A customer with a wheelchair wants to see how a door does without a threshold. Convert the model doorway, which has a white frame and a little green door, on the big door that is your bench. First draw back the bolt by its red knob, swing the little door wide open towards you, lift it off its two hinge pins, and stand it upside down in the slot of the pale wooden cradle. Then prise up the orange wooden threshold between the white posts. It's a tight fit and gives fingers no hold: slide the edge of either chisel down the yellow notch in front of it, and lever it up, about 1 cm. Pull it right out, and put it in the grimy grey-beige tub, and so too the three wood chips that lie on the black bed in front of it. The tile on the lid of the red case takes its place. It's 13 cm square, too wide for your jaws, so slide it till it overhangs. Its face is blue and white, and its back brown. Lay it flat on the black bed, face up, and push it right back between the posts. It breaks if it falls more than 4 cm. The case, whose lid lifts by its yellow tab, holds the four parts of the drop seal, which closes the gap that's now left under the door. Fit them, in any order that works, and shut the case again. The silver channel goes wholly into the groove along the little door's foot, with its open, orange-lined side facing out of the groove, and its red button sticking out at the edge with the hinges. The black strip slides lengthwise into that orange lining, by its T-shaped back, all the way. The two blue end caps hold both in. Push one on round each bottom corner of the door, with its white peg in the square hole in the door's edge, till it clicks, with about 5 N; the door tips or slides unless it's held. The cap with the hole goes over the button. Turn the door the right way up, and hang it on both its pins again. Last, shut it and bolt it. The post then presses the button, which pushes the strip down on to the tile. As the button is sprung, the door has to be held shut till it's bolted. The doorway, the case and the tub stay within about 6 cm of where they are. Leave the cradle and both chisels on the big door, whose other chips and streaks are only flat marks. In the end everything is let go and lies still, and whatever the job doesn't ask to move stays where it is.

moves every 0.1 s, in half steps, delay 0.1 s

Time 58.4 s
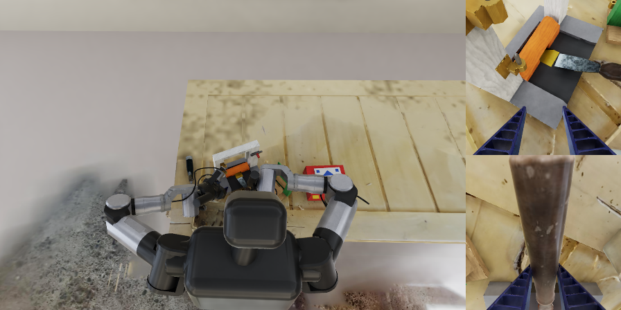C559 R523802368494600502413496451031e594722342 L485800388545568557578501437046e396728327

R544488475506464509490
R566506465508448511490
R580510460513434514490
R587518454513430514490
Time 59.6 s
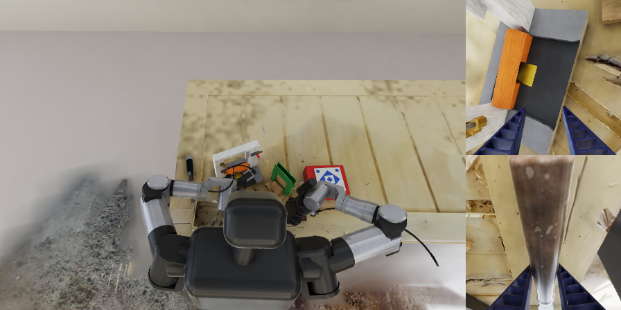C559 R554814347471596498505499400031e622714311 L504802394511582555552543426046e432730350

R504530501 L509494578501518547500e595484516
R505514503502500500522 L488498563498510531500
R505504503502500500522 L489496547498506519500
R511482504502500498518 L489498525498502511500
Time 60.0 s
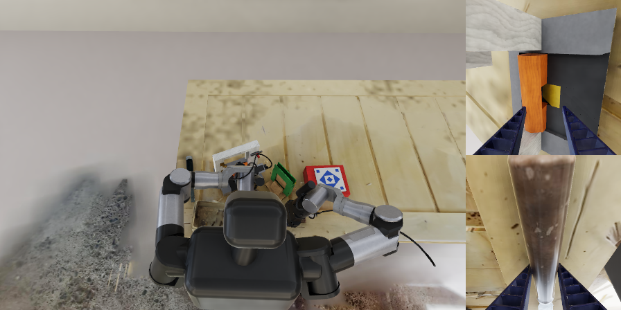C559 R554817347471596498505499400048e622717311 L504802406496584554532552421046e448727353

R519464504 L498496509
R514472508
R507490507
R503498504
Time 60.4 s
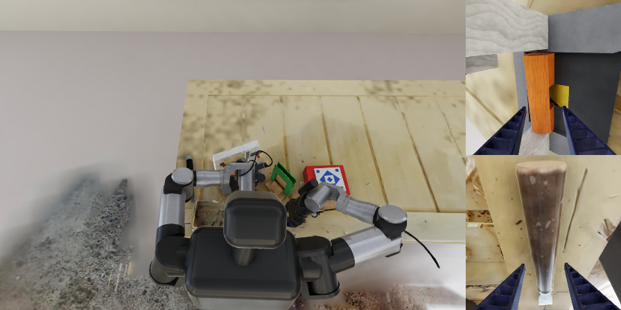C559 R556813347472596498505499400050e623714310 L504802407495584554531553421046e449726354

R505498503
R505498503
R505498505
R505498505
R505498505
R505498505
R505498505
R505498505
R505500503
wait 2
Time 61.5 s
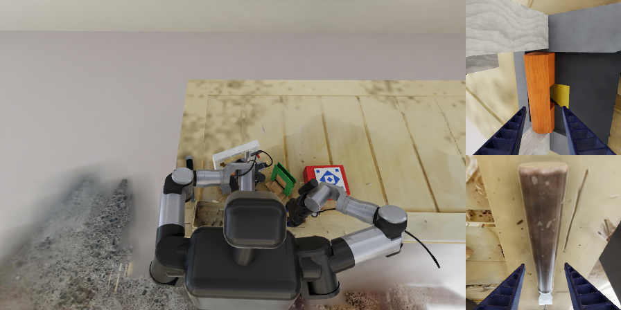C559 R556813347472596498505499400050e623712310 L503802407495584554531553421046e449727353

hold
R506472501 L491514518504500499500
R511444502 L480528534508500500500
R511424506 L478538535507498503500
R513416504 L485538529
R518432509504492499519 L496532521
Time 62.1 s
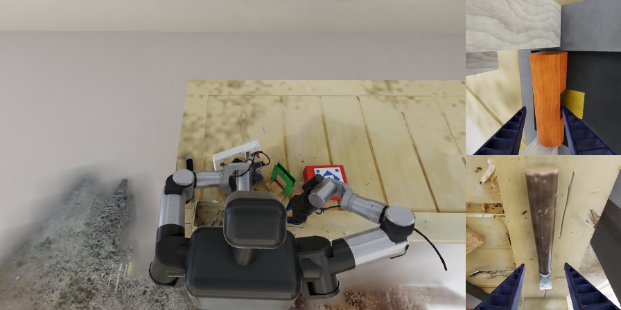C559 R559801347472596498504499400050e624706307 L501807413494582558531556423046e449729353

R523452514506486497519 L495526517
R544470528515470491511 L499516506500500500495
R564480545522454486500 L500508500500500500495
R574486557525446481500 L502504498500500500460
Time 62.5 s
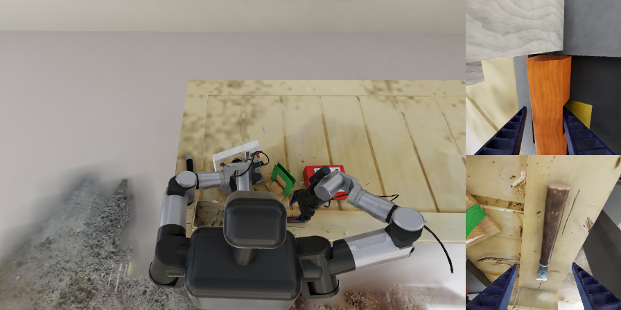C559 R568792352478598501527507404068e624700305 L500811416494582558531556423042e451731352

R576486567527440481500 L502502498500500498460
R574488577524440479500 L500502500500500498467
R573490583524442479500 L500502500500500500467
R569492594522440479500 L499490496499500504467
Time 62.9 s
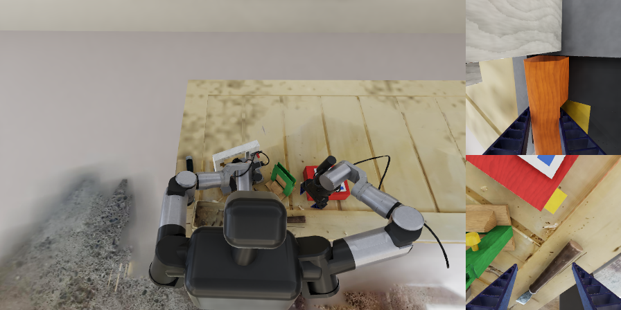C559 R582790365489599511564515424068e624700307 L500811416494582558531556423033e451731352

R573494600520442478500e490536533 L501478494497500507490
R570494607520446480500e487540537 L504474489497500507490
R569498605517448482500 L509474484499500506490
R569498603515452483500 L518478466
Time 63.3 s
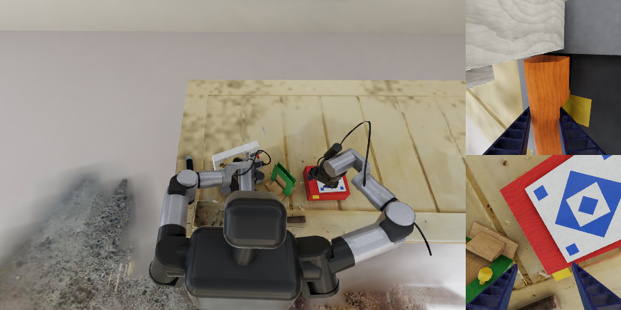C559 R599789388498597524594511467068e621707315 L500807413489582556528557422033e453729353

R567494605515454483500 L523478453
R560496590514462487500 L527480448
R553496575510468490500 L527480448e502506498
R541496551507478493500 L522484457e502508498
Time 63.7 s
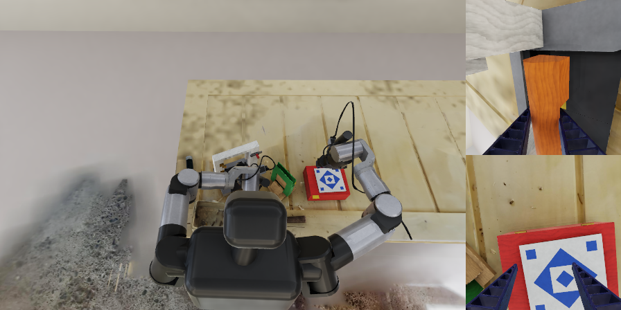C559 R610788405499595532600503495068e617711322 L504803405488582556527557423033e454728353

R528496537507486497500 L517490464
R512498520504492499500 L509494482
R501500506 L507498495
R496500501
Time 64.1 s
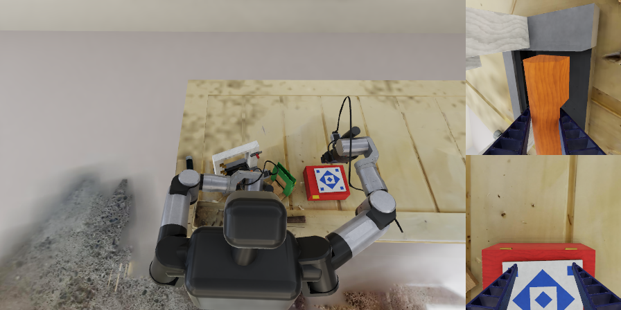C559 R615788412498594535600500505068e614713326 L506802399489582556527557422033e454728353

hold
hold
L486484478493506497490
L468470453485514499490
L447460425478524500490
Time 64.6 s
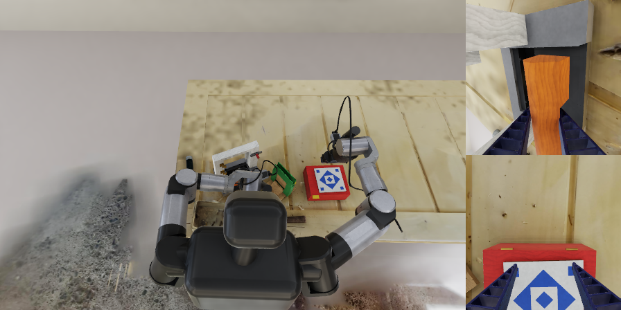C559 R615788412498594535600500505068e614713326 L503799395491585552524553418033e447726353

L438456402473530497490
L428458394471532498490
L430466391469532498490e392454478
L431478395469532498490e398458469
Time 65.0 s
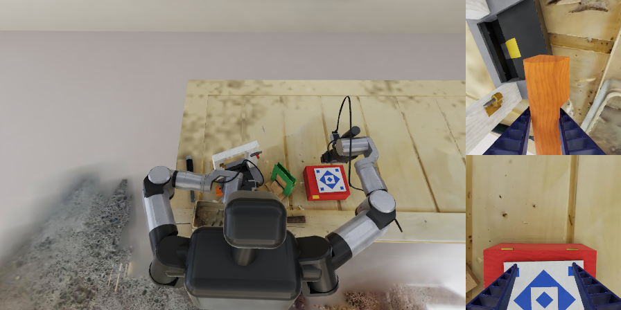C559 R615788412498594535600500505068e614713326 L488791373501595533505533406032e427719351

L431482399473532497490
L442494413477524498490
L454500430482520500490
L471518455487514498490
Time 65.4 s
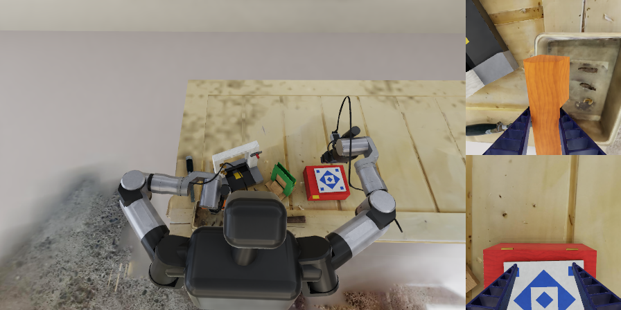C559 R615788411498594535600500505069e614713326 L476789356507599515486516402032e411714344

L482534473491506498490
L491564485
L497584493
L498580492
